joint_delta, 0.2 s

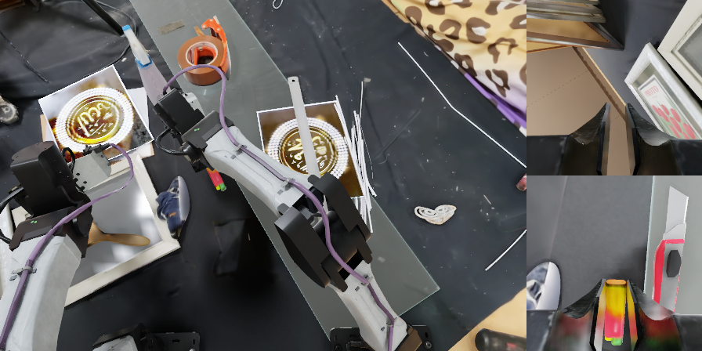R joints 43 135 114 -41 8 13, 404 125 46, 42 20 -88, 47 -88 2, 21. L joints 17 74 43 -8 -30 80, 292 442 167, 49 68 -55, -49 -31 -82, 15. Camera 77 2 762, 37 -1 -93, -3 -100 0

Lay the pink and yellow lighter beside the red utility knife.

R505522482531489500479 L500500500500500500501
